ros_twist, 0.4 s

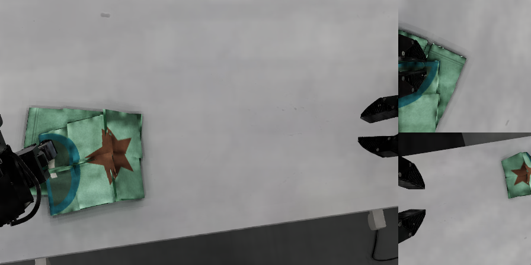R 364 -314 165, 21 53 -82, 93 -37 0, 31. L 451 243 61, 46 -9 -88, 14 -97 17, 13. Camera 139 8 1161, 26 -4 -96, -17 -99 0

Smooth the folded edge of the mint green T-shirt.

right_twist: {linear: {x: 0.000, y: 0.000, z: 0.000}, angular: {x: 0.00, y: 0.00, z: 0.00}}
right_gripper: {position: 0.032}
left_twist: {linear: {x: -0.002, y: -0.001, z: 0.032}, angular: {x: 0.01, y: 0.00, z: 0.00}}
left_gripper: {position: 0.000}
